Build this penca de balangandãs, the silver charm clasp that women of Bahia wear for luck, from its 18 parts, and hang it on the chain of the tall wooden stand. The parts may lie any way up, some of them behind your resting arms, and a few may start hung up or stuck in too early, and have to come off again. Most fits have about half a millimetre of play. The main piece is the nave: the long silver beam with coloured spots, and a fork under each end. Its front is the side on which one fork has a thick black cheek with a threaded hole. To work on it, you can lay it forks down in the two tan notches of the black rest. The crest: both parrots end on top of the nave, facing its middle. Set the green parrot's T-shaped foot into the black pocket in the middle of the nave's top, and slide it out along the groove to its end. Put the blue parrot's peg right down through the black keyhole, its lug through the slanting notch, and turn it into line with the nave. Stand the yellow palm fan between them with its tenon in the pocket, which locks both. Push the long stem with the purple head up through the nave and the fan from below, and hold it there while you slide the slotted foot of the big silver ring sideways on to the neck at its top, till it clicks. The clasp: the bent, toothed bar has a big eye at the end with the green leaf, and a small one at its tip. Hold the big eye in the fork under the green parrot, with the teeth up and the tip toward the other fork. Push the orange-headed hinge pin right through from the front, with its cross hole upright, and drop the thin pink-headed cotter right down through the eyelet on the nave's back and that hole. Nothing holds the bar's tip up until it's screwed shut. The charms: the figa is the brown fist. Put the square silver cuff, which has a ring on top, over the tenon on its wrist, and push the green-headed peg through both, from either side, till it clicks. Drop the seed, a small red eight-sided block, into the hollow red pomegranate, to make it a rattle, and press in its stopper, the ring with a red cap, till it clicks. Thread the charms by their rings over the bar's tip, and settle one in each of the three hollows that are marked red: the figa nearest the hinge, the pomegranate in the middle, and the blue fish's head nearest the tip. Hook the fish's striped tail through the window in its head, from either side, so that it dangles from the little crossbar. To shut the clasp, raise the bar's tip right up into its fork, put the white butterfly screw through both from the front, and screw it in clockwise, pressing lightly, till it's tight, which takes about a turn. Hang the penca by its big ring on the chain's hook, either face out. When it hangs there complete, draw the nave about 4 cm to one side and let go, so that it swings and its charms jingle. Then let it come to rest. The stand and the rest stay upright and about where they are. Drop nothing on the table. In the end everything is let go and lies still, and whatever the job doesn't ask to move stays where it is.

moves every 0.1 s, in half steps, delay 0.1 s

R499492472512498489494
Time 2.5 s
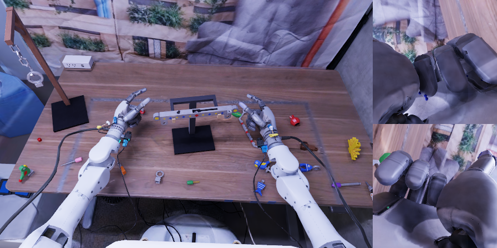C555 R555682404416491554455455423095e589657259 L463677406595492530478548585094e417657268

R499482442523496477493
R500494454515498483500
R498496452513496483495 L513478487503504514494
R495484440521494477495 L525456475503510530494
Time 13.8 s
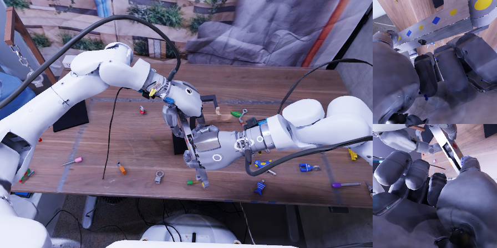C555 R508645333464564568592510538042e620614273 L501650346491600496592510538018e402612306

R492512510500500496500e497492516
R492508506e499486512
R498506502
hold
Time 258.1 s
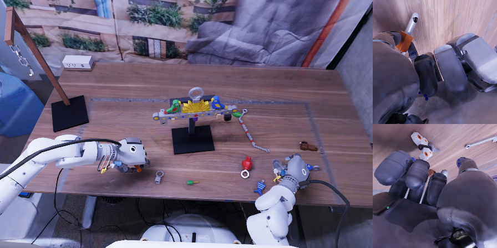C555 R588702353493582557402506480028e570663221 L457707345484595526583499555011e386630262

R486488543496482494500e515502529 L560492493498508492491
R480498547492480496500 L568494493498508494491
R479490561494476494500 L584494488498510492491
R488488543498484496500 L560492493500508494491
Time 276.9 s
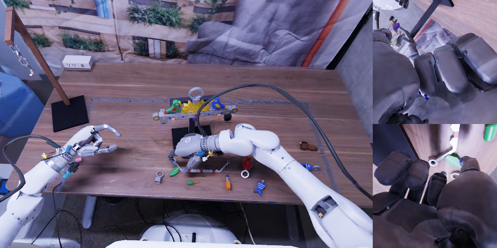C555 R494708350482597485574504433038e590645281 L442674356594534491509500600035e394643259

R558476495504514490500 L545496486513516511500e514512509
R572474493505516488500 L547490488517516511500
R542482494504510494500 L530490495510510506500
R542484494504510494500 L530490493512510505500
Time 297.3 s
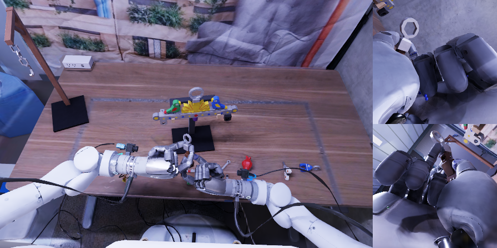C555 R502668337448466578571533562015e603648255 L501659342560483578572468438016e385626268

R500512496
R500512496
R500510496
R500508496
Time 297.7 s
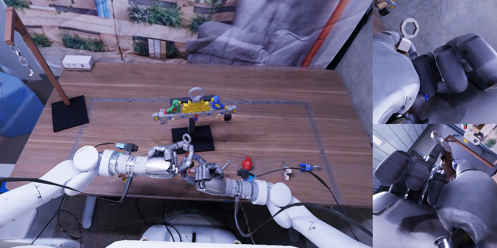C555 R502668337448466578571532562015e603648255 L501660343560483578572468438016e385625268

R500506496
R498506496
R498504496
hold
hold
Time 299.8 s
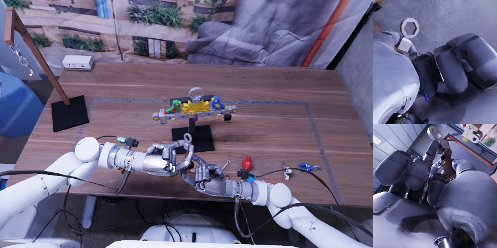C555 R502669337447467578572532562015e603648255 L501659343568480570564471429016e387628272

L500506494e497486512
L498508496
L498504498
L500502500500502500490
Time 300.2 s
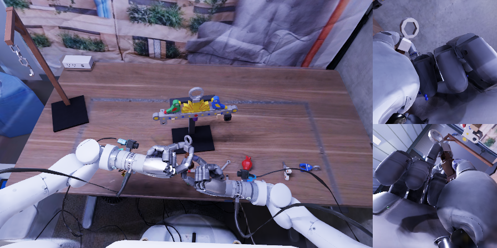C555 R502669337447467578572532562015e603648255 L501660342568480570564470429016e387627273

L500500500500504498490
L502500500e503494520
L502500498500504498490e501488520
L498500498
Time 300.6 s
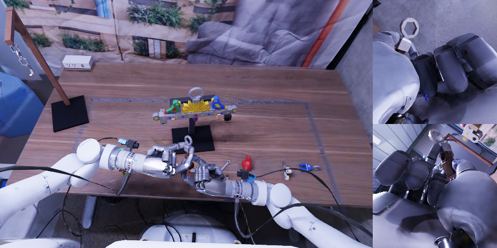C555 R502669337447467578572532562015e603648254 L502661341569479569562469428016e388627275

L496500500500500500490
L496500500500496500490
L496502498500494502490
L498502496498492504490e488476499
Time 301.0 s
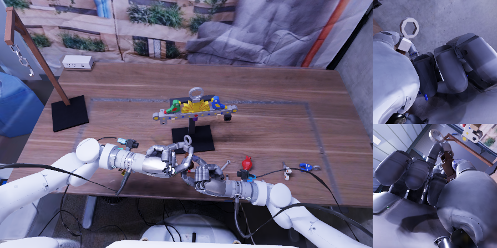C555 R502669337447467578572532562015e603648254 L501661342569479570563470429016e387625276

L500502498498492504490e486474501
L500502498500492506490
L502502498
L504502496
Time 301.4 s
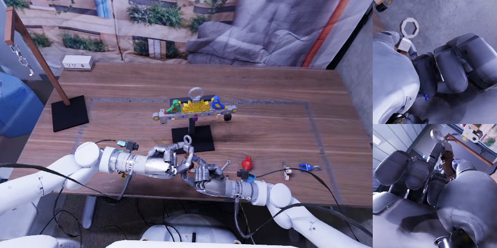C555 R502669337447467578571532562015e603648254 L501661342565482574569472433016e385622275

L504502494500502498490
L504502494500506496490
L500502494500508496490
L500502496498510496490
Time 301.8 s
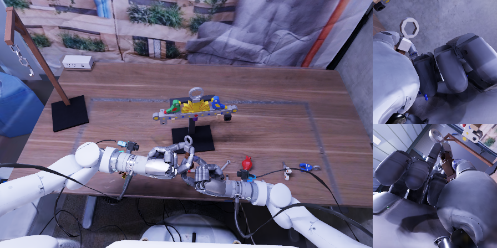C555 R502669337447467578571532562015e603648254 L502661342566481573567471431016e385622275

L498502498498508496490
L496502500500508496490
L496504500e507494522
L498506502e503490520
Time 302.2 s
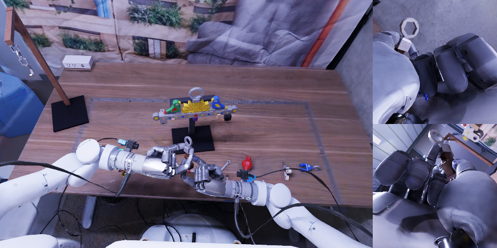C555 R501669336447467578571532562015e603648254 L501660341569479569562469428015e387624277

L498506502
L498506502500496502490
L498510500
L496514494
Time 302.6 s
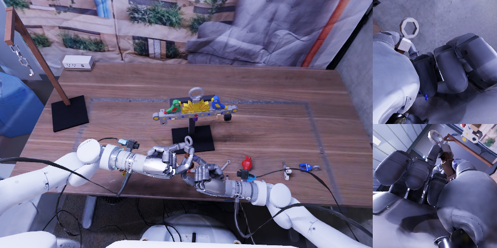C555 R502669337447467578572533562015e603648254 L502661341569479569563470428015e387622279

L496518490
L496522490498498502490e498492504
L498522492e498490508
L496516494
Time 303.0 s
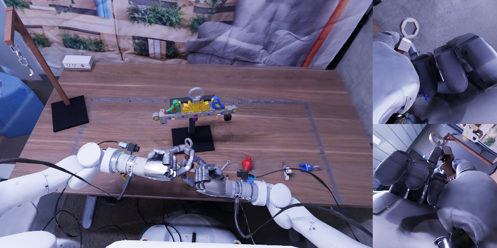C555 R502669337447467578571532562015e603648254 L502662340568479570564470429015e387622279

L496510498
L496510498
L496510498
L496508498
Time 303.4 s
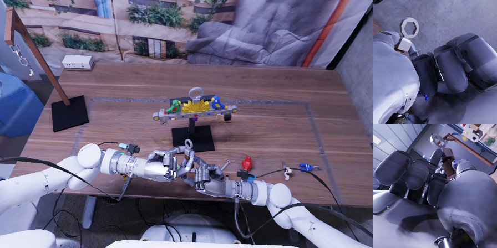C555 R502669337447467578571532562015e603648254 L502663340568479570564470429015e387622279

L496508498
L496506498
L496506500
L496506500
L496506500
L498506500
L498506500
L498504500
L498504500
L498504500
L498504500
L498504500
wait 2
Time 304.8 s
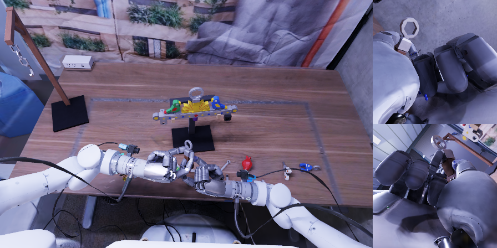C555 R502669337447467578571532562015e603648254 L502664340568479570564470429015e387622280

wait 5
L498502502500498500514
L498502502500498500505
hold
hold
hold
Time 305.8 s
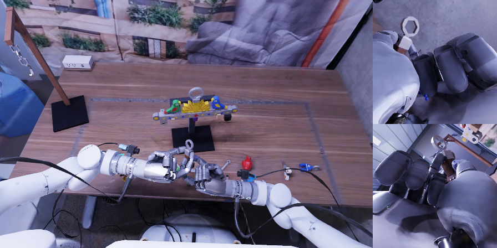C555 R502669337448467578572533562015e603648254 L502664340568479570564470429019e387622279

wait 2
L496498500500500500509
L494494500500500500509
L494492502500500500513
L496492502500500500509
L492492490500500500505
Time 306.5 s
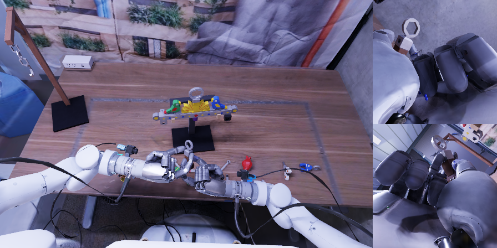C555 R502669337447467578571532562015e603648254 L500664340568480571564470430030e386621279

L487492477
R502504504 L472492455
R502506502 L463492442e475464471
R498506498 L476490457e483472483
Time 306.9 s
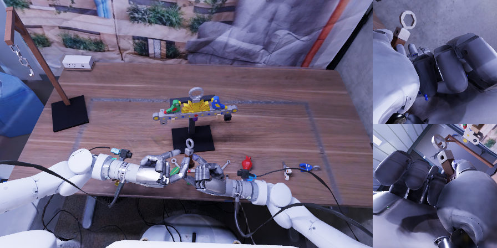C555 R502668337448466578572533562015e603648255 L495664335568481571565470430033e384618275

R498506496 L498474496492492490500
R498504496 L515454525483482481500
R498504496 L519452527477480479500
R498502498 L517460523475480479500
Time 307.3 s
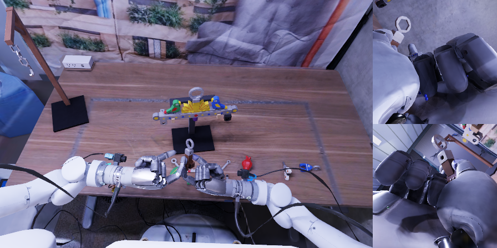C555 R502669337447467578572532562015e603648255 L494660335560483579569460439033e382615273

L513464523475480479500
L511468522473482479500
L509474522473482479500
L507478522473482481500
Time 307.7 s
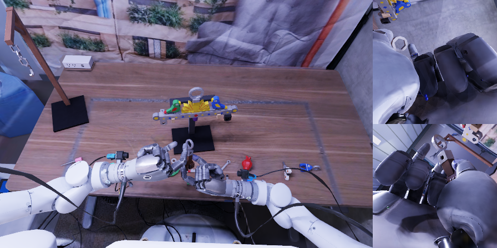C555 R502669337447467578572532562015e603648255 L494655342545493589570441460033e381615271

L503486520471482481500
L501488518471482479500
L499496516471482479500
L501500516471484481500
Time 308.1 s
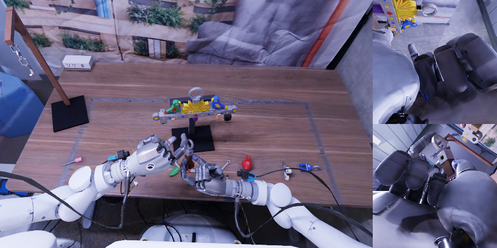C555 R502669337447467578572532562015e603648255 L493655347531508595567427484033e381616270

L501506514471484481500
L501508514471484479500
L498514510469486479500
L498516508469486479500
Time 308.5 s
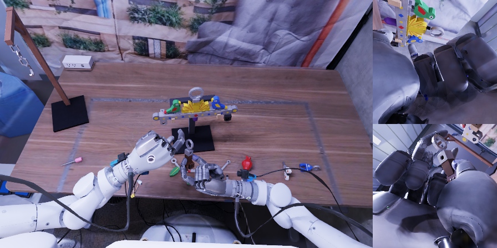C555 R502669337447467578572532562015e603648255 L491658352521525594558419509033e382618270

L500522506469486481500
L502524504469488481500
L500526502469488479500
L502528500469488479500
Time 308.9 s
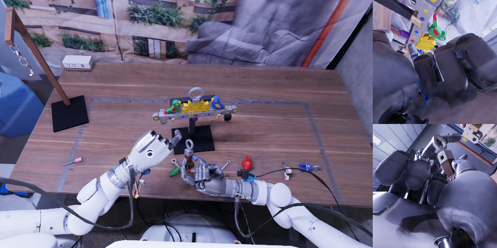C555 R502669337447467578572532562015e603648255 L489664353516542589548418530033e382619269

L504532494469488479500
L504532492469490479500
L506534490469490479500
L507534488469490479500
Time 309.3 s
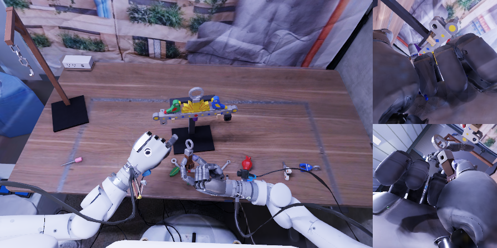C555 R502669337447467578572532562015e603648255 L487675353514562577532423556033e383622268

L511534485469490479500
L511532485469492479500
L513530483471492477500
L513532483471492477500
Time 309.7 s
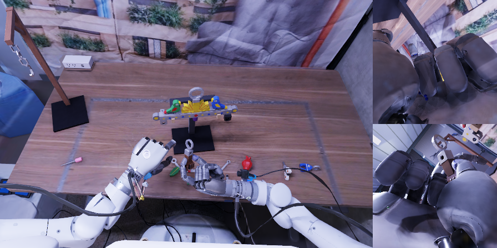C555 R502669337447467578572532562015e603648255 L487684350518577562518436575033e384623268

L517534479469492477500
L517530479471492477500
L519528479471494477500
L519530479471494477500
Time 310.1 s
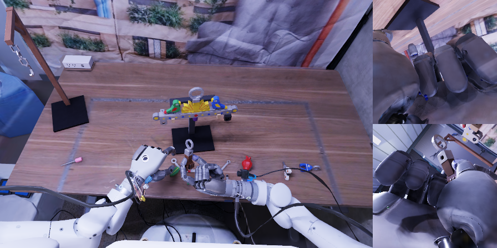C555 R502669337447467578572532562015e603648255 L488694346527586544505453588033e384625267

L519526481471494475500
L519528481471494475500
L519524483473494475500e504514490
L521524483473494475500e505516488
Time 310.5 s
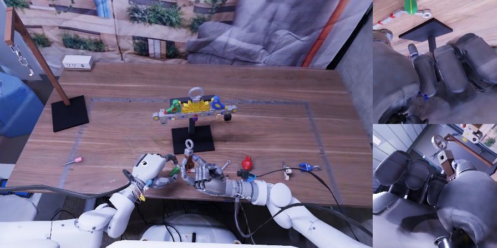C555 R502669337447467578572532562015e603648255 L490701341540588526494474596033e385626266

L521522481473494473500
L519518481475494473500
L514506491485496485500
L514506499494498492500
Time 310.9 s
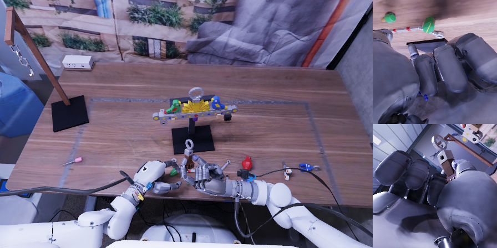C555 R502669337447467578572532562015e603648255 L493707336553584512488494599033e385629265

L520506503496500494500
L520508501496500494500
L518506501498500494500
L516504501498498494500
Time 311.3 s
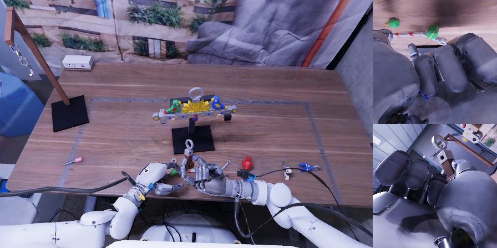C555 R502669337447467578572532562015e603648255 L495709336556583509487498599033e387631265

L516506501496498494500
L518504499496500494500
L516502501
L512498501
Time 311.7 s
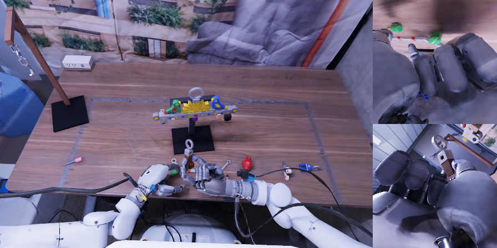C555 R502669337447467578572532562015e603648255 L496712336558581507487501599033e388632265

L508494502
L508492502
L508492504
L506494504
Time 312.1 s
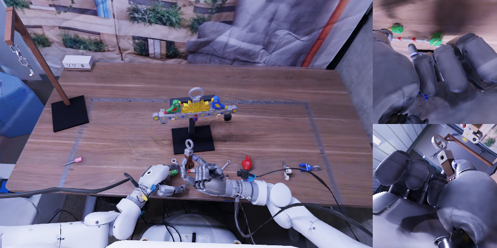C555 R502669337447467578572532562015e603648255 L497712336558581507487501599033e388633265

L504496502
L502496502
hold
hold
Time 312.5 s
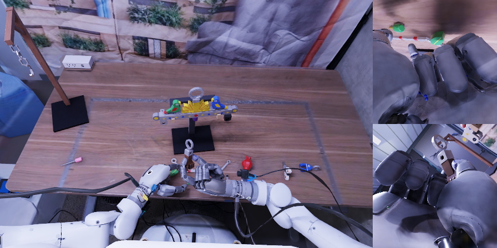C555 R502669337447467578572532562015e603648255 L498712336559581507487502599033e388633265

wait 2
L508514502502494502496
L516524501502490506500
L522530493500492506500
L520524491
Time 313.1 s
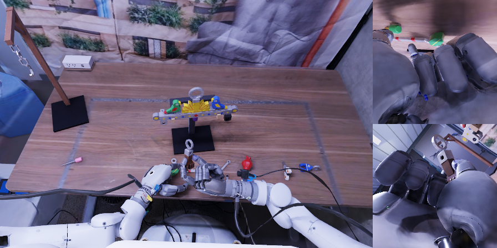C555 R502669337447467578572532562015e603648255 L499714337556582511482499598031e391637266

L514522493
L510518496e513520487
L508518496e513520485
L508518496
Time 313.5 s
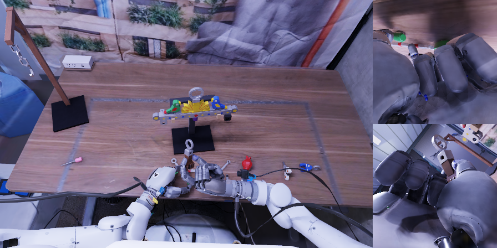C555 R502669337447467578572532562015e603648255 L502717337555583511482499598031e394640265

L504512496
L504504498500498500491
L504502500500498500491
L504504500500500500491
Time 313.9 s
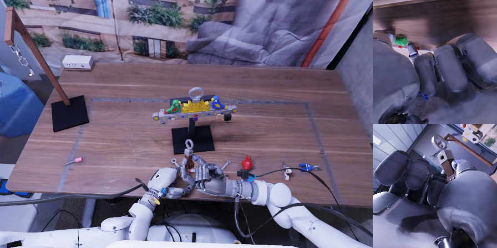C555 R502669337447467578572532562015e603648255 L503718337556582511481499598024e395642264

L504504500500500500495
L502504500500500502493
L502504500500500502495
L500504498500500502488
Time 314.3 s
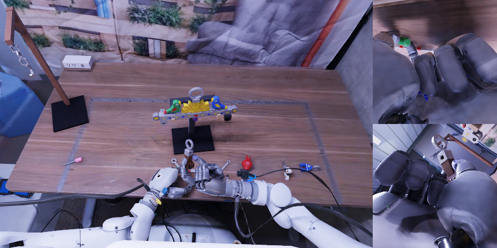C555 R502669337447467578572532562015e603648255 L504718337556582512481499598013e396643264

L498504498500500500490
L498504498500500500491
L498504498500500500491
L498504498
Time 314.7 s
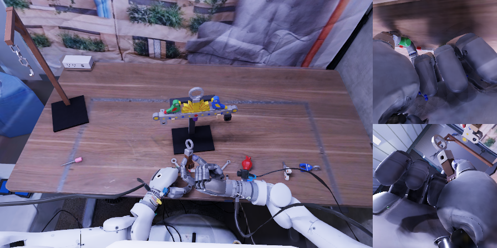C555 R502669337447467578572532562015e603648255 L504718337556582512481499598012e396643264

L498504498
L498502498
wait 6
R502478508516494493490 L500488498
R505456516530488489490 L500472498
R511438530537488486490 L500440502
R512438534537488486490 L498414506502504498491
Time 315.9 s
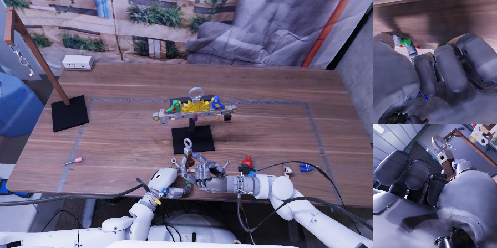C555 R502664338441461570569521570015e604646259 L503716336555583511480500598012e394641264

R511438532535488484490e515458561 L469404517506514492491
R511438532537488484490e517452565 L439406527507524486491
R509438528537486484490 L413414534509528488491
R507440526535486484490 L410414536512528489491
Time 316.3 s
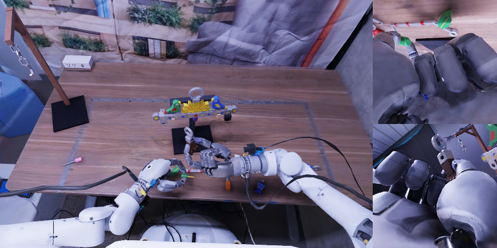C555 R504653342430452553563495578015e606640269 L497700336562579504493500600012e385627264

R505462520522492491490 L427420533512524491491
R503482512510498498490e507474526 L445424529510520494491
R500498504e507478518 L461426524508518494491
L471422523508518496491
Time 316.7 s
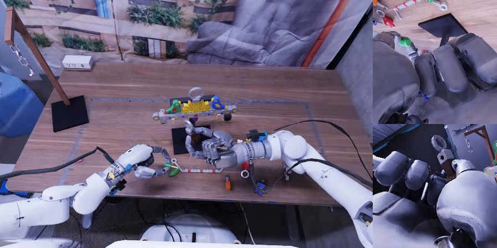C555 R504646345426449544559482579015e607635276 L484686340567574497509496599012e378612264

L481418523508518496491
L487414523510518494491
L497414526508520492491
Re506484510 L505416526506520492491
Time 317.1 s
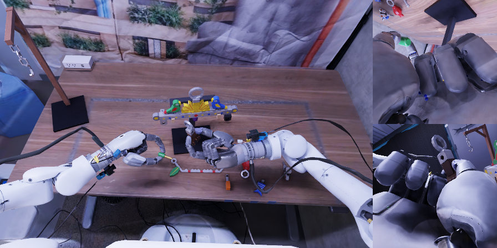C555 R504646345425449543558482579015e607633277 L480673342569572490522493597012e377606264

Re507482512 L511418526508520492491
L519418531508524490491
L528420535503528486491
L526432533503522488491
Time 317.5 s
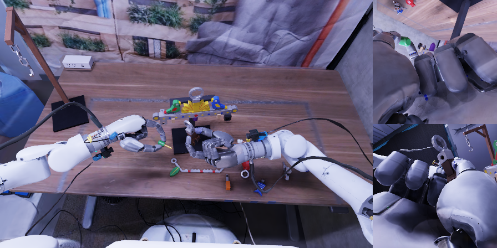C555 R504646345425449543558482579015e608632278 L482660346570568479537491593012e379607269

L528442533505520488491e528548541
L527450529503520488491e532554545
L527452527503518486491
L521466519502514490491
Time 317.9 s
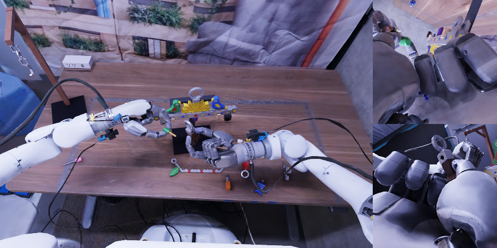C555 R504646345425449543558482579015e608631278 L486651351571563469549488586011e383615277

L521470513504510492491
L522476505502508494491
L522476501502508494491
L518478501502508494491
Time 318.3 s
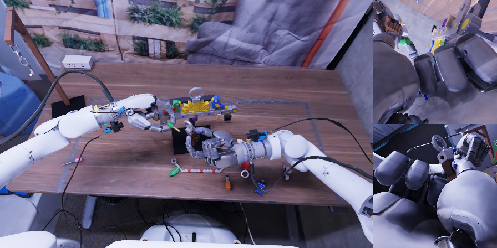C555 R504646345425449543558482579015e608631278 L489647353571560464554486583011e387619282

Re504490506 L516480501502506494491
Re504490506 L516482501502506496491
L518480501502506496491
L514482501502504496491
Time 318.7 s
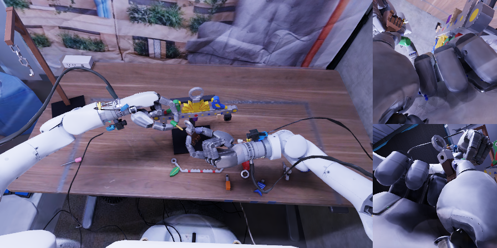C555 R504646345425449543558482579015e608630279 L492645353571558461556485581011e389621285

L510486500
L504490500
L504490500
L504490500
